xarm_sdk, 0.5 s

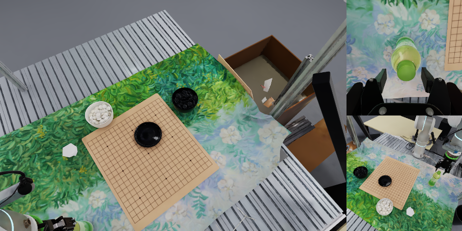R 321 300 216, 0 0 -100, -1 -100 0, 60. Camera 146 -1 996, 39 -24 -89, -52 -85 0
arm.set_servo_cartesian([321.3, 300.4, 215.6, -179.8, -0.2, -0.4])
arm.set_gripper_position(530)

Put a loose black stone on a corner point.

arm.set_servo_cartesian([320.2, 296.6, 234.3, -179.9, -0.1, -0.6])
arm.set_gripper_position(533)
